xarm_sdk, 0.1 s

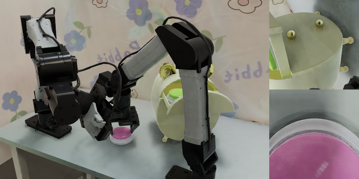R 89 22 38, 23 19 -95, 66 -75 1, 69. L -77 -85 213, 73 -48 -49, -29 42 -86, 0. Camera -587 -455 549, 78 49 -39, 53 -85 0
right.set_servo_cartesian([89.5, 21.9, 38.2, 179.5, -17.2, 41.3])
right.set_gripper_position(599)
left.set_servo_cartesian([-77.2, -85.0, 213.1, -119.5, 9.9, -128.5])
left.set_gripper_position(0)

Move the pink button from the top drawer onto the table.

right.set_servo_cartesian([87.3, 20.3, 36.0, 179.4, -16.9, 41.3])
right.set_gripper_position(561)
left.set_servo_cartesian([-77.1, -85.1, 213.2, -119.5, 9.9, -128.5])
